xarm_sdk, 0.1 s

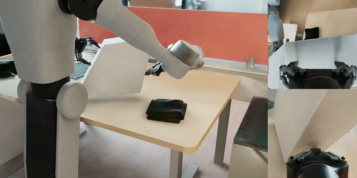R 472 -158 120, 5 89 -45, 94 11 32, 0. L 338 35 216, 12 -85 -52, -20 49 -85, 102. Camera -725 -808 594, 80 47 -38, 50 -86 -1
right.set_servo_cartesian([471.8, -158.3, 119.6, 144.7, -56.9, 127.2])
right.set_gripper_position(0)
left.set_servo_cartesian([337.7, 35.2, 215.9, -121.3, -6.6, -168.1])
left.set_gripper_position(850)

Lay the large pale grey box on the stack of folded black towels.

right.set_servo_cartesian([453.3, -160.8, 176.3, 143.8, -59.2, 128.5])
left.set_servo_cartesian([345.2, 18.5, 265.4, -118.9, -11.1, -167.4])
